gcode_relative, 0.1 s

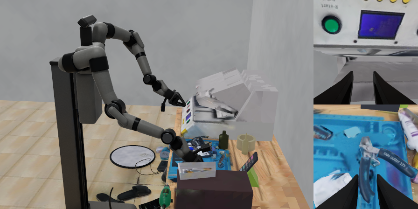R 614 -271 18, 71 5 -70, 7 -100 1, 25. L 485 225 174, 82 9 -57, -12 99 0, 28. Camera 562 -1744 889, -11 93 -34, 99 12 0

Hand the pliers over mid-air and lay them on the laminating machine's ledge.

T1 G91 G1 X0.2 Y1.9 Z-0.1 A0.0 B0.3 C-0.3 S21.1
T2 G91 G1 X0.0 Y0.0 Z0.0 A0.0 B0.0 C0.0 S28.2
